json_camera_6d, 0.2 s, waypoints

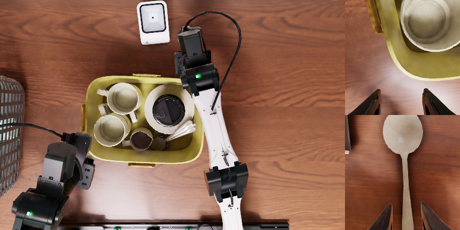R 54 -178 960, -5 -38 92, 100 -10 1, 26. L -237 114 821, 5 -26 96, 96 27 3, 37. Camera 1018, 1 7 -100
{"right": {"position": [0.054, -0.178, 0.960], "rotation": [-0.083, -0.921, -0.380, 0.995, -0.095, 0.014], "gripper": 0.026}, "left": {"position": [-0.237, 0.114, 0.821], "rotation": [0.270, -0.926, -0.263, 0.962, 0.272, 0.029], "gripper": 0.037}}

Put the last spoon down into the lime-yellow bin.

{"right": {"position": [0.057, -0.180, 0.984], "rotation": [-0.084, -0.932, -0.353, 0.996, -0.094, 0.010], "gripper": 0.026}, "left": {"position": [-0.237, 0.114, 0.821], "rotation": [0.270, -0.926, -0.263, 0.962, 0.272, 0.029], "gripper": 0.039}}
